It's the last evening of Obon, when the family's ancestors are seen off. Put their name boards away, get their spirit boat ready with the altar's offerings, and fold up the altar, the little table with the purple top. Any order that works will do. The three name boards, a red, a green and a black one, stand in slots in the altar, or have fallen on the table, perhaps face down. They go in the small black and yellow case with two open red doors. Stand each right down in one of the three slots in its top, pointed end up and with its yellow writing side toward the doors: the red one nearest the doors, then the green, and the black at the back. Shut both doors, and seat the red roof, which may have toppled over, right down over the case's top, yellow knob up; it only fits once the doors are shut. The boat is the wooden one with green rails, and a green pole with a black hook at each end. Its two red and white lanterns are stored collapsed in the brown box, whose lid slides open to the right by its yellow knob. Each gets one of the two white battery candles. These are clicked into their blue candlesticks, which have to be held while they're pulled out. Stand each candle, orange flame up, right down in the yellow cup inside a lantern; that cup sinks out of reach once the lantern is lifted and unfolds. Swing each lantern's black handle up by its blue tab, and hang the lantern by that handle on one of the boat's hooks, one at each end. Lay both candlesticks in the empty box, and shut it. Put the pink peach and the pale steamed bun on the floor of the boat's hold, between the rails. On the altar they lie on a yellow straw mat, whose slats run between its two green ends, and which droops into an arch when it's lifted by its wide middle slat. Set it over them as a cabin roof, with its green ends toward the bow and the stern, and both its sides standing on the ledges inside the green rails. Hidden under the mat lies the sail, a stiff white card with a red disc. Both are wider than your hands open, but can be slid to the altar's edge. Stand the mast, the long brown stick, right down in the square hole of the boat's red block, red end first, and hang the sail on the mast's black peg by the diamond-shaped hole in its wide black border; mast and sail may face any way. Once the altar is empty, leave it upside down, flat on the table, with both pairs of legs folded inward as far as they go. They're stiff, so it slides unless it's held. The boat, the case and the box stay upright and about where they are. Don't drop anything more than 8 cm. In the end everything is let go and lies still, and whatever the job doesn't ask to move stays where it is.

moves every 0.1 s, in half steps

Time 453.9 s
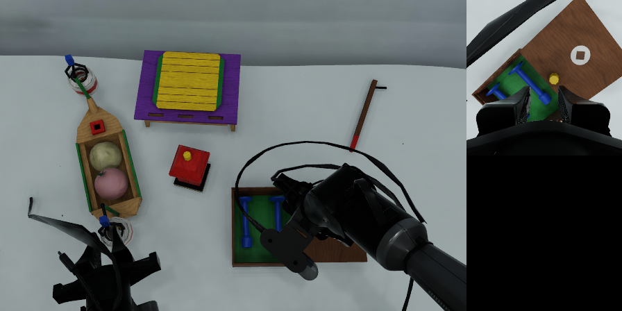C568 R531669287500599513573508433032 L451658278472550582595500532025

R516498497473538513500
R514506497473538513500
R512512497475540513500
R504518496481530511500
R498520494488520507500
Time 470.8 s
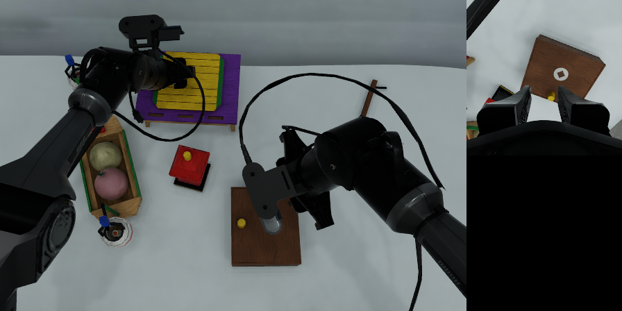C568 R522656294485599508534512407032 L470676360519584551402518507056

L564496493
L562496493
L560496493
L560496493
L562496493
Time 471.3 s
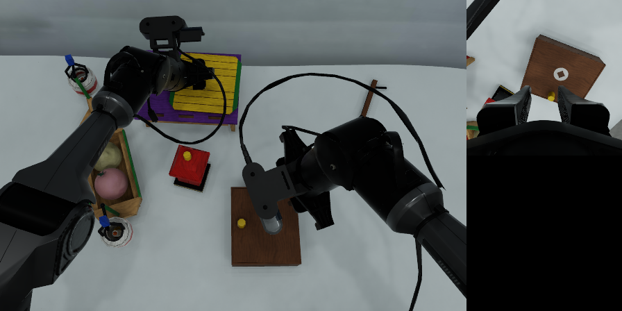C568 R522656294485599508534512407032 L477676360519584550402517507056

L564496493
L562496491
L558496491
L548496492
L544496494
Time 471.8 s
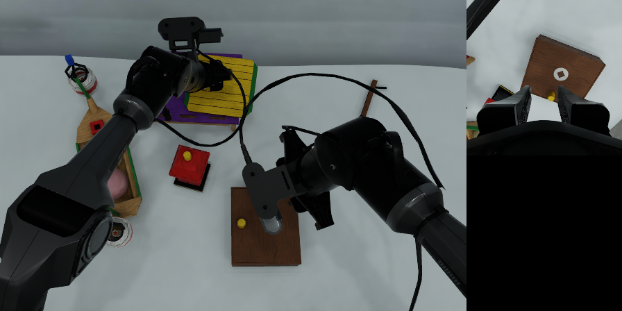C568 R522656294485599508534512407032 L485676359519584550402517508056

L540496494
L540494494
L540496494
L538496494
L530498494502500498500
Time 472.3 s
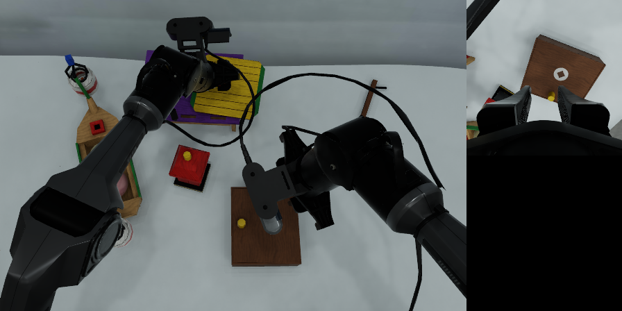C568 R522656294485599508534512407032 L489676359518585550402517507056

L520502497502498496500
L518502497
L518500497
L518500497
L518502497
L518500497
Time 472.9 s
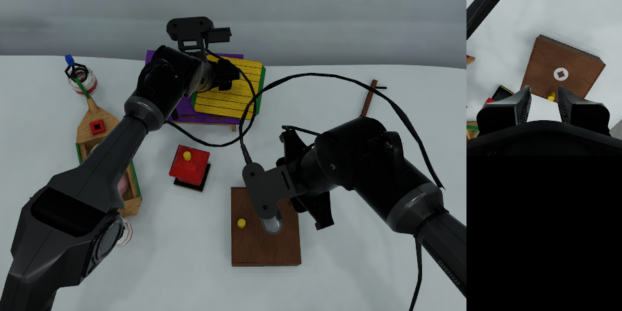C568 R522656294485599508534512407032 L489676359518584550402518506056

L518500497
L518500497
L516502497
L512502497
L506502498
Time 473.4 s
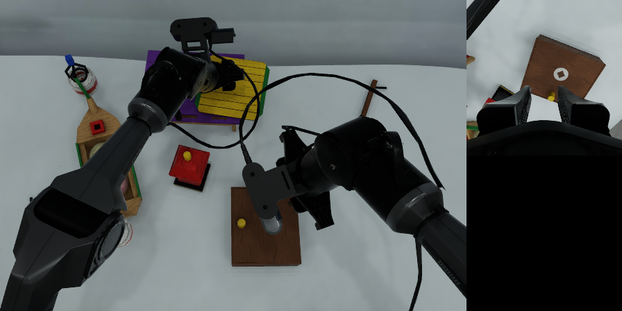C568 R522656294485599508534512407032 L491676359519584551402519507056

hold
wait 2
R499508518506500500500 L494472498
R498514534514500499500 L488444497
R496520548522500501500 L480418497
R498520540518500499500 L480414499
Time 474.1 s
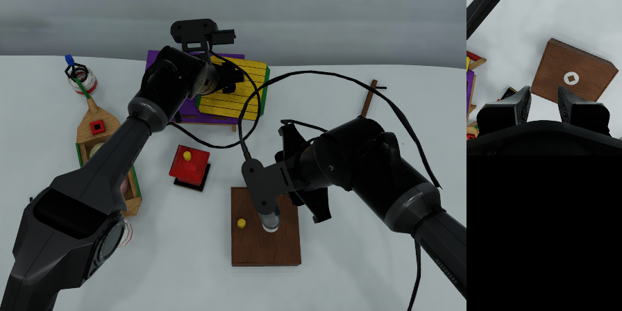C568 R522657298485598515534520408032 L491675356518586547402518506056

R497526552522500501500 L487394519514500497500
R497532568530502500500 L492372538526500493500
R497530566530502500500 L494372544528500491500
R498532572532500502500 L494380546530498491500
R498530578536500504500 L496392548529498489500
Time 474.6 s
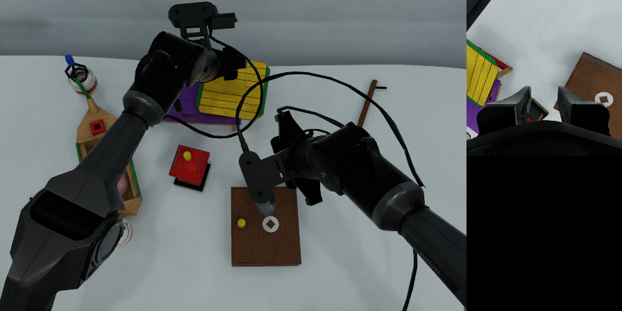C568 R521662310484593534535538414032 L492666359521583552402520507056

R499526568530500504500 L494408542526498491500
R502526574534500506500 L492418536524498493500
R502526580538498508500 L487434529518498495500
R501522566530498506500 L485444523516498495500
R500522570532494508500 L485444523514498497500
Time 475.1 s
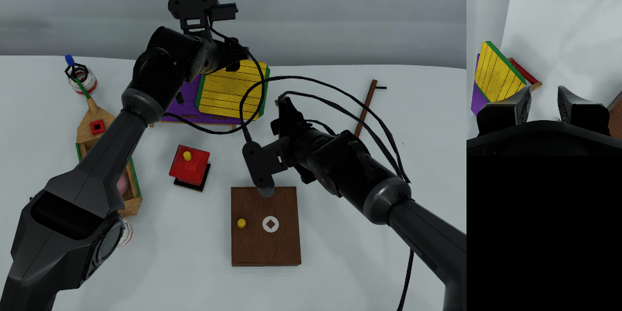C568 R521667323480582553535557425032 L493662362523580556403522508056

R500522576537492512500 L485444521514498497500
R500522584543488518496 L483440521514498497500
R502522582543484522500 L483450517512498497500
R504518570539480524500 L487458515510498497500
R501516560535476528500 L491470510506498500500
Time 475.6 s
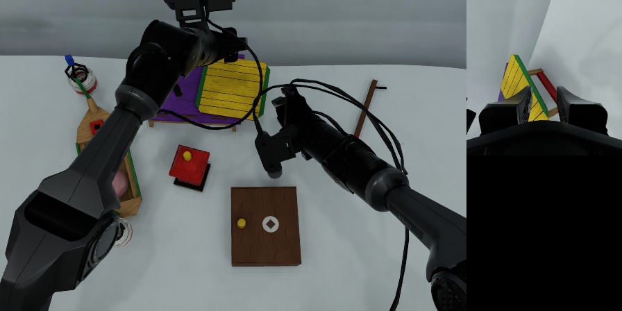C568 R522672338467563571534578447029 L493657364524577560403524508056

R500510546533472528500 L494490504
R500506538532470530500
R501500528532466530495 L498512496
R503498518530466531495 L500512496
R506496508528466531500 L500510496
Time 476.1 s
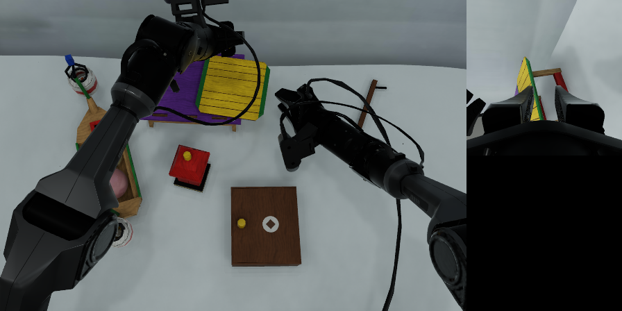C568 R524676346440537571525593473025 L491654365524575561403524508056

R508494502528466531500 L502508498
R506492496528464531500 L502506498
R505494490526464531500 L502504500
R494496492517474523500
R484496499511484515500
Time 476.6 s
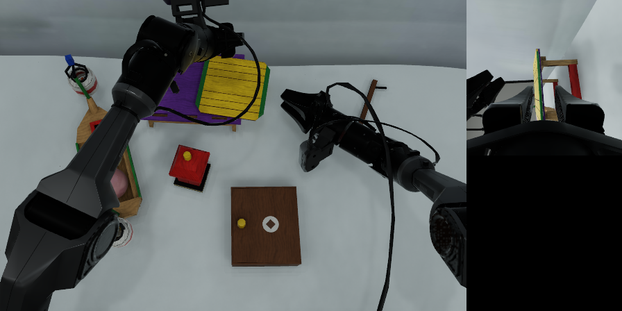C568 R526676346422514561511599492025 L491655365523576561403523508056

R480496505504490510500
R476496505502492508500
R474500503502492506500
R474502501500494506500
R476502501500494506500
